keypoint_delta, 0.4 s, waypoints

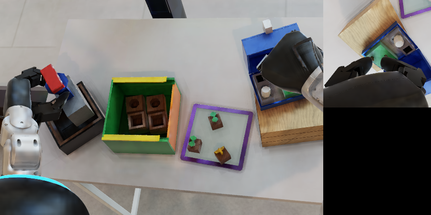R 58 728 377, 13 97 21, -84 0 54, 15, tips -20 77 127, -19 96 121, -51 43 53. L -361 732 407, 68 57 46, -53 -5 85, 19, tips 19 69 125, 15 90 124, 47 33 51. Camera 854, -20 88 42, 97 23 0

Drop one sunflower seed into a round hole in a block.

R514506498512495510499496514t500501500i500499500 L500500500510500484490499516t500500500i500500500
